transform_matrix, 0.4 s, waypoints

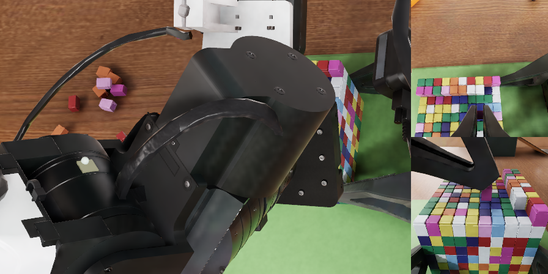R 326 10 28, -2 99 -14, 100 2 0, 81. L 325 34 88, 73 0 -69, -2 -100 -2, 6. Camera 25 -203 698, 37 41 -83, 18 -91 -37
right matrix: 0.000 1.000 -0.024 0.326 0.136 0.024 0.990 0.010 0.991 -0.003 -0.135 0.028; gripper: 0.081
left matrix: 0.685 -0.016 0.728 0.325 -0.026 -1.000 0.002 0.034 0.728 -0.021 -0.685 0.088; gripper: 0.006

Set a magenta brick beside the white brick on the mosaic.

right matrix: 0.011 0.999 -0.030 0.327 0.132 0.028 0.991 0.010 0.991 -0.015 -0.132 0.029; gripper: 0.078
left matrix: 0.656 0.006 0.755 0.332 0.005 -1.000 0.004 0.025 0.755 0.001 -0.656 0.100; gripper: 0.002
